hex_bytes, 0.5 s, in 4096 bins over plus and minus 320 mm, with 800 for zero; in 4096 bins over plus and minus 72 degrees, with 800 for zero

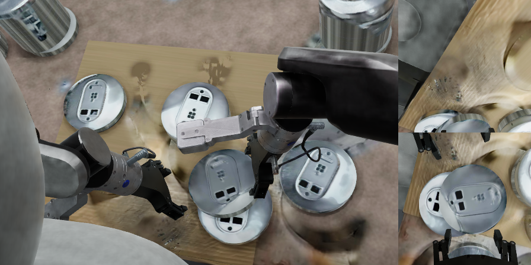R -48 790 289, -32 95 -2, -6 0 100, 69. L -192 788 259, 27 95 13, -40 -1 92, 68. Camera 869, -16 89 42, 98 18 0

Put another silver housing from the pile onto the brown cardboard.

7D281A7F38107FF7DB00B7DB7D780C7F08087B9003
